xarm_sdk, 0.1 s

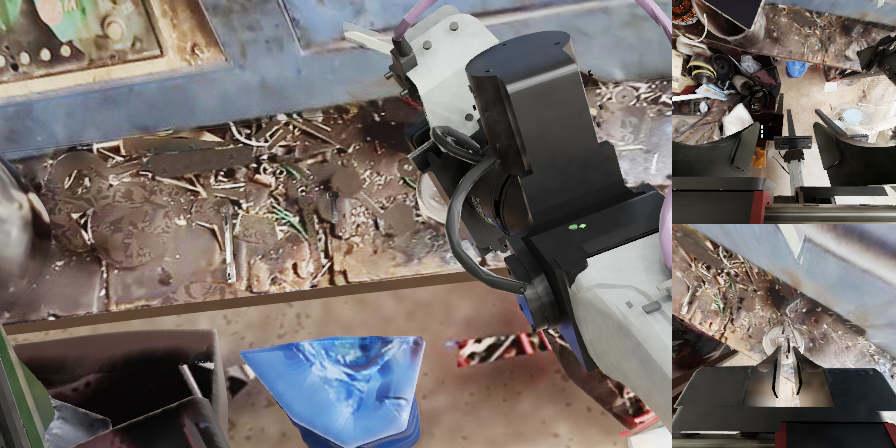R 421 -92 43, 69 25 -68, 34 -94 0, 17. L 274 189 307, 50 -2 -87, -3 -100 0, 87. Camera 140 -43 714, 39 8 -92, -24 -95 -18
right.set_servo_cartesian([421.4, -91.7, 42.8, 179.7, -46.9, 20.2])
right.set_gripper_position(169)
left.set_servo_cartesian([274.4, 188.9, 307.0, 179.7, -29.9, -1.5])
left.set_gripper_position(850)

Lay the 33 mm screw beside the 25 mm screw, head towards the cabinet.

right.set_servo_cartesian([421.4, -91.7, 42.8, 179.7, -46.8, 20.1])
right.set_gripper_position(105)
left.set_servo_cartesian([274.2, 188.8, 307.2, 179.7, -29.9, -1.5])
